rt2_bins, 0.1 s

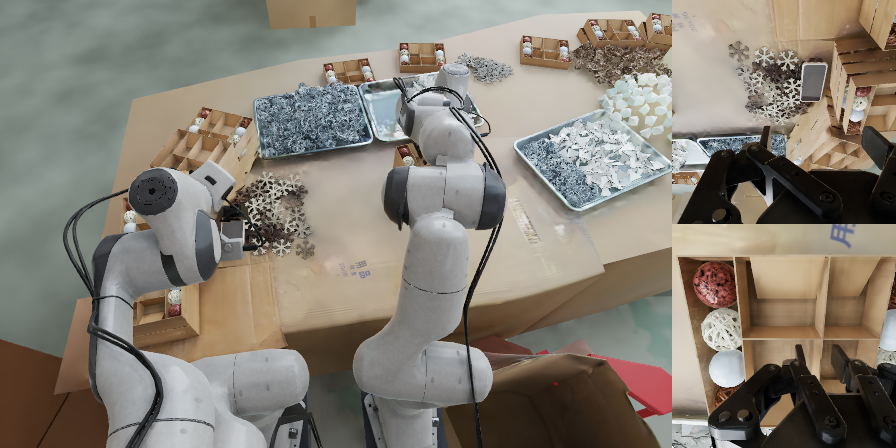R 689 -362 145, 0 1 -100, -20 98 0, 32. L 347 230 387, 45 1 -89, -2 100 0, 88. Camera -158 -11 1125, 54 -2 -84, -7 -100 -2

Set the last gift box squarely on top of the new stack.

0 128 128 138 128 128 128 152 128 128 128 128 128 128 0
